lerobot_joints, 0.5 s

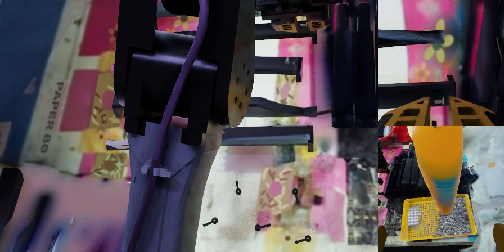R joints -41 40 64 -66 -33 -25, 191 -218 311, 83 0 -56, 0 -100 -1, 93. L joints -13 140 121 -60 1 -15, 505 54 39, 18 -5 -98, 4 -100 6, 12. Camera -109 2 714, 55 22 -81, 12 -98 -18
{"right_j1.pos": -40.5, "right_j2.pos": 40.3, "right_j3.pos": 64.1, "right_j4.pos": -65.9, "right_j5.pos": -32.7, "right_j6.pos": -25.4, "right_grip.pos": 100, "left_j1.pos": -12.8, "left_j2.pos": 140.4, "left_j3.pos": 121.3, "left_j4.pos": -60.2, "left_j5.pos": 0.7, "left_j6.pos": -15.4, "left_grip.pos": 13}

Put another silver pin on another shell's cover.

{"right_j1.pos": -40.5, "right_j2.pos": 40.3, "right_j3.pos": 64.1, "right_j4.pos": -65.9, "right_j5.pos": -32.7, "right_j6.pos": -25.4, "right_grip.pos": 100, "left_j1.pos": -12.8, "left_j2.pos": 140.2, "left_j3.pos": 123.7, "left_j4.pos": -62.7, "left_j5.pos": 0.6, "left_j6.pos": -16.0, "left_grip.pos": 25}
